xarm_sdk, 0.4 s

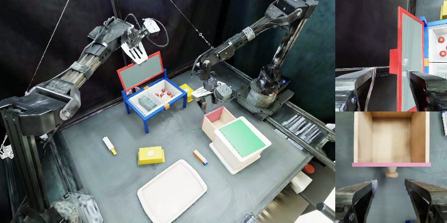R 72 -193 79, -35 4 -93, 11 99 0, 48. L 356 -5 280, 50 -36 -79, -86 -9 -51, 47. Camera -246 265 681, 53 -38 -76, -59 -81 0
right.set_servo_cartesian([72.0, -193.0, 78.5, -179.7, -20.9, 173.6])
right.set_gripper_position(642)
left.set_servo_cartesian([355.6, -5.1, 280.3, -147.1, -20.6, -97.0])
left.set_gripper_position(633)

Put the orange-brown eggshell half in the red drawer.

right.set_servo_cartesian([84.8, -191.9, 101.6, -180.3, -20.5, 172.8])
right.set_gripper_position(648)
left.set_servo_cartesian([351.1, -9.0, 279.2, -147.1, -20.8, -97.8])
left.set_gripper_position(621)
